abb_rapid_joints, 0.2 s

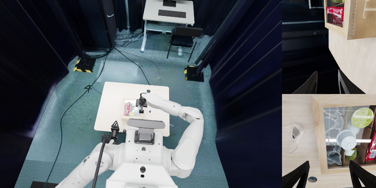R joints -60 -30 85 99 30 21 79, 490 32 180, 0 8 -100, -1 100 8, 64. L joints -48 40 -15 -125 -60 34 -13, 312 258 146, 96 3 -26, -26 0 -96, 33. Camera -16 20 1446, 45 2 -89, 7 -100 2
T_ROB_R: MoveAbsJ [-60.2,-29.5,84.9,99.2,30.3,21.0,79.2], vmax, fine, tool0;
T_ROB_R: g_MoveTo 63.7;
T_ROB_L: MoveAbsJ [-48.2,40.0,-14.5,-124.7,-59.5,34.3,-12.9], vmax, fine, tool0;
T_ROB_L: g_MoveTo 32.7;

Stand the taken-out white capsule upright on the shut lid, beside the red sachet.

Stop;
